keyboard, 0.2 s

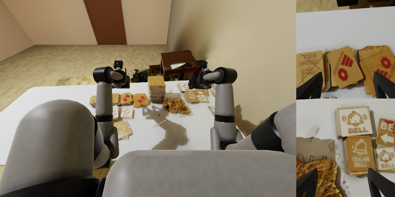R 278 399 498, 0 73 69, 100 0 0, 59. L -154 395 500, 0 72 69, 100 0 0, 59. Base. Camera 577, 0 72 69, 100 0 0

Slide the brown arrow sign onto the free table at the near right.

B 9 3 0.0
